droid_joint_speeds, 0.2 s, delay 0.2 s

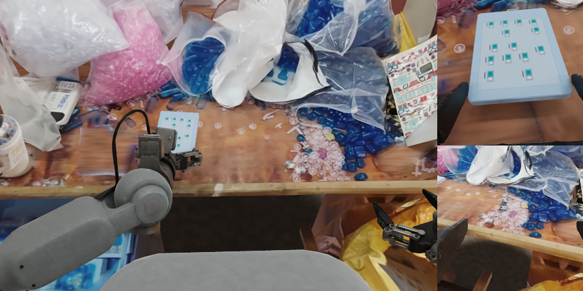R joints -100 61 72 133 40 -31 -25, 424 -329 171, 93 26 -28, 27 -96 1, 100. L joints 9 -50 39 -105 -92 22 -59, 630 100 47, 78 -9 -62, -10 -99 1, 96. Camera 7 12 864, 61 -2 -79, -1 -100 1

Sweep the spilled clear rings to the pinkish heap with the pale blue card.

[0.00, 0.00, 0.00, 0.00, 0.00, 0.00, 0.00, 0.00, 0.02, 0.26, -0.05, 0.06, 0.01, -0.01, 0.29, 0.16]
